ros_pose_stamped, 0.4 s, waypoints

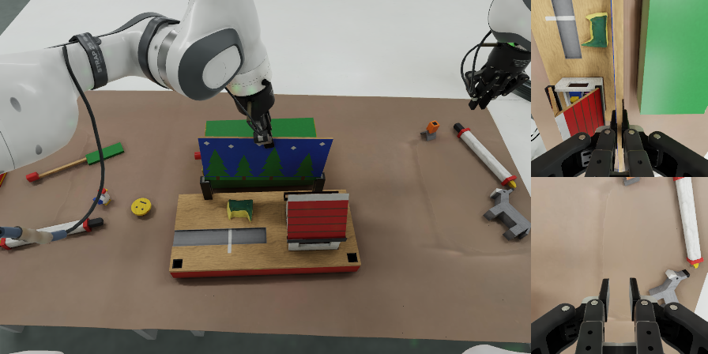R 625 -495 264, -1 0 -100, 7 -100 0, 22. L 485 1 265, 1 -22 -98, 100 6 -1, 7. Camera -2 -10 827, 57 2 -82, 4 -100 0
right_pose: {position: {x: 0.6250, y: -0.4955, z: 0.2641}, orientation: {x: 0.999, y: 0.037, z: -0.003, w: 0.002}}
right_gripper: {position: 0.0224}
left_pose: {position: {x: 0.4850, y: 0.0011, z: 0.2646}, orientation: {x: 0.682, y: 0.723, z: -0.078, w: 0.077}}
left_gripper: {position: 0.0066}

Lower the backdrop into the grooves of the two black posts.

right_pose: {position: {x: 0.6250, y: -0.4955, z: 0.2641}, orientation: {x: 0.999, y: 0.037, z: -0.004, w: 0.002}}
right_gripper: {position: 0.0226}
left_pose: {position: {x: 0.4843, y: 0.0013, z: 0.2674}, orientation: {x: 0.681, y: 0.724, z: -0.077, w: 0.077}}
left_gripper: {position: 0.0000}
